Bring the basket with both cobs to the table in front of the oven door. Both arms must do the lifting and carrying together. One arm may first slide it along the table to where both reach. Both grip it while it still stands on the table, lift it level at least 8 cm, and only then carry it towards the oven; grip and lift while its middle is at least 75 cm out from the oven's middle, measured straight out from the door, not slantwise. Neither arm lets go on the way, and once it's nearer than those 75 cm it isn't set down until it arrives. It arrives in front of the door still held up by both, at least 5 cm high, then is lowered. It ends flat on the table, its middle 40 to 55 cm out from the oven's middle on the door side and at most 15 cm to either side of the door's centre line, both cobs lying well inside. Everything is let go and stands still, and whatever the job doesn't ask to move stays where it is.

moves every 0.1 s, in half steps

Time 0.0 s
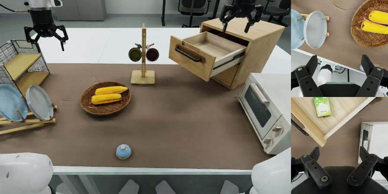C541 R595569435501600501600499493088e601529319 L400585420499599483592507537087e405531315

R473500499501500502464 L502512506499504498464
R446502498499500504464 L503522512498506494464
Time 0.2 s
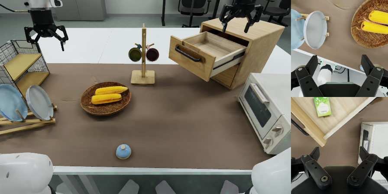C541 R594569435501600501600499493080e601529319 L400585420499598483593507537078e405531315

R418506496500502508465 L505534519498510492465
R401508496501504510479 L505540526499514488482
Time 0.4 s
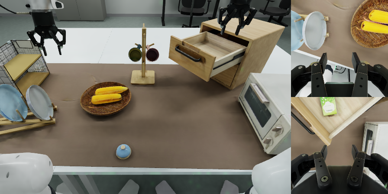C541 R588569434499600501600501494055e600529319 L400587421500598482593507535053e405531316

R404510497501504510495 L505540526499514488500
R406514499501504510500 L505540526500514485500
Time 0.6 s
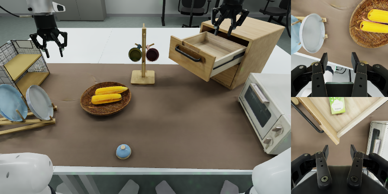C541 R580570434497600500600503494052e600529319 L401590423501598481595505532051e405532318

R406520499501506510500 L505540526500514485500
R404524499501506510500 L505540526500514485500
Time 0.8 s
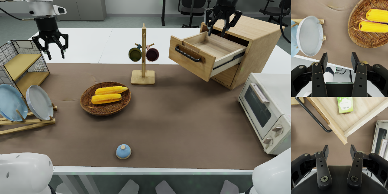C541 R574571434495600500600505493052e599529319 L401594425504598480596502529051e405532320

R430520501502506508500 L505528519501512489500
R429524499502506508500 L505530519501512489500
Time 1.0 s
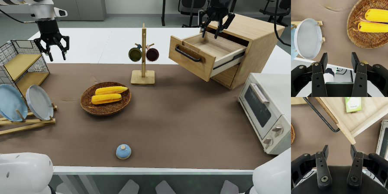C541 R568572434494600500600506493052e598529320 L401596426505598480596501527051e404532322

R425526498501506510500 L507530519501512487500
R414532497501506512500 L506536521500514485500
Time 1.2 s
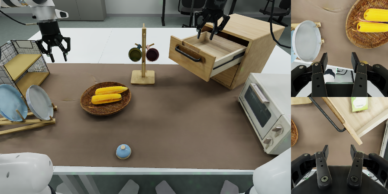C541 R564573433492600500599508492052e597529320 L401598427506598479597499525051e404533323

R435526497500504508500 L503528518501510487500
R432530496500504508500 L503530520501510487500
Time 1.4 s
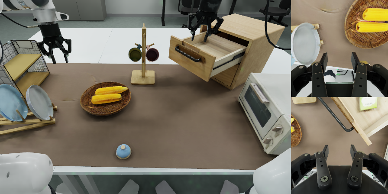C541 R557576433490599500599510492052e596529320 L401601429508597479598497522051e404533325

R427534497501506510500 L506532521501512487500
R416538496501506512500 L506536523501514487500
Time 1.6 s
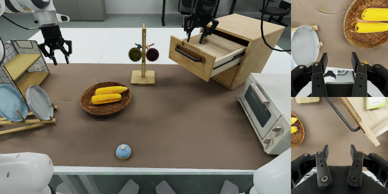C541 R552578433488599500599512492052e596529320 L402603430510597478598495519051e404534326

R434532495502506508500 L505528519501512489500
R434536495502506508500 L506530521501512489500
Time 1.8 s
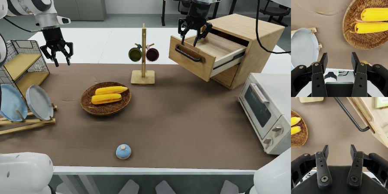C541 R547580433486599500599513492052e595529321 L402605431511597477598493517051e403534327

R430540494501506510500 L506530521501512487500
R420546495501506512500 L507534525500512485500
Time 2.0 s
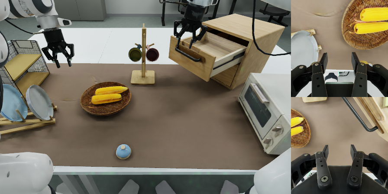C541 R543582433485599500598515491052e595530321 L402608432512597477599492515051e403535329

R439536496500504508500 L504526522501510487500
R438542494500506508500 L504528524501510487500
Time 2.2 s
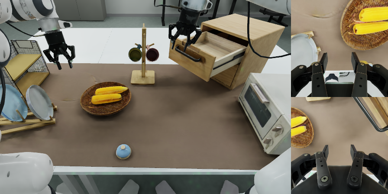C541 R537586432483599500598517491052e594530321 L402611432514596476599489513051e403535331

R434544495501506510500 L505528526501512487500
R426552495501506510500 L505530528501514487500
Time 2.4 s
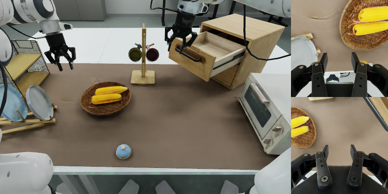C541 R532589432481598500598519491052e593530322 L403614434516596475599486510051e403536332

R443542495500506508500 L505522526501510489500
R441546496500506508500 L505524528501512489500
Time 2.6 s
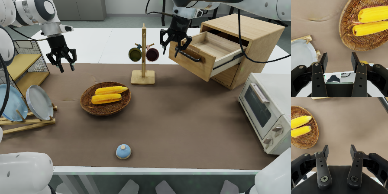C541 R528592432480598500597520491052e592530322 L403616434516595474599485508051e402537334

R438550494501506510500 L505526528501512487500
R430556494501506510500 L506530529500514485500
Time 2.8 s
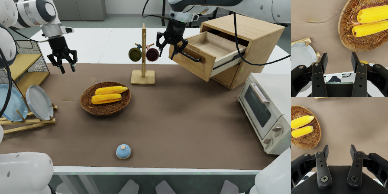C541 R522596432477597501597523490052e591531323 L403618435518595473598483505051e402538336

R446546494500506508500 L505524526501510487500
R445550494500506508500 L505526528501510487500
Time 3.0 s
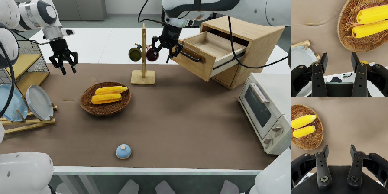C541 R518600431476597501597524490052e590531324 L403621436519594472598480503051e402539338

R443552495501506510500 L506528529501512487500
R434560495499506513500 L507532531501514487500
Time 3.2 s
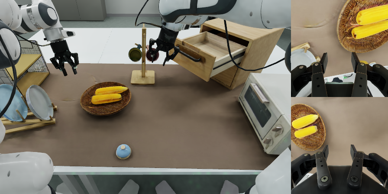C541 R514604431474596501596526490052e589532325 L403623437521593471598478500051e401540340

R449548495498506509500 L505522528501510489500
R449554495500506508500 L507526527501510489500
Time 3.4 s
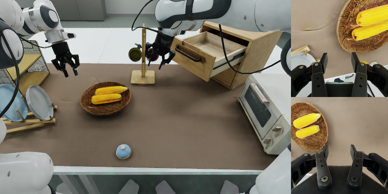C541 R510608431472596500595528489052e588532327 L404626439522593470597477498051e401541342

R448556498501506510500 L509528526501512487500
R439566496501506510500 L510532528500514485500
